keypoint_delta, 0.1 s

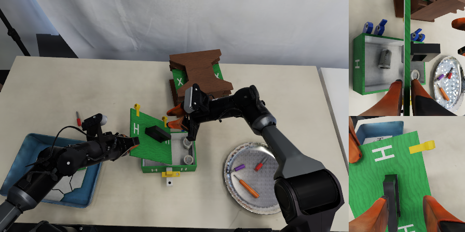R 7 638 324, -86 51 4, 12 12 99, 37. L -106 648 250, 55 70 45, 79 -62 0, 6. Camera 878, 2 89 46, 100 -2 0

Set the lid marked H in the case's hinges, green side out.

R500500500500500496501501505 L482507519516485494529481494
